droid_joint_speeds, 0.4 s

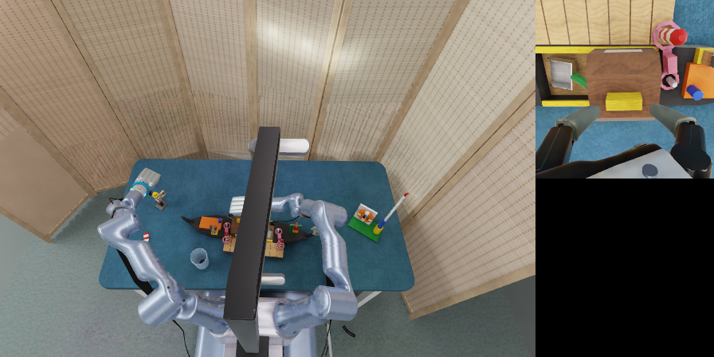R joints 92 -83 0 -61 -121 36 41, 406 77 145, 0 0 -100, 10 100 0, 49, tips 3 65 133, 5 135 140, -7 87 84, -25 86 81, -44 91 80. L joints -60 -63 29 -53 72 39 -22, 539 489 158, 4 20 -98, 98 -22 0, 36, tips -1 65 137, 1 124 144, 11 83 87, 29 83 82, 48 89 80. Camera -164 -31 1333, 55 0 -83, 2 -100 2

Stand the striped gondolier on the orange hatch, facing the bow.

[-0.15, 0.37, 0.06, -0.46, 0.13, -0.11, -0.21, 0.44, 0.000, 0.000, 0.000, 0.000, 0.000, 0.000, 0.000, 0.000, 0.000, 0.000, 0.000, 0.000, 0.000, 0.000, 0.000, 0.00, 0.00, 0.00, 0.00, 0.00, 0.00, 0.00, 0.58, 0.000, 0.000, 0.000, 0.000, 0.000, 0.000, 0.000, 0.000, 0.000, 0.000, 0.000, 0.000, 0.000, 0.000, 0.000]
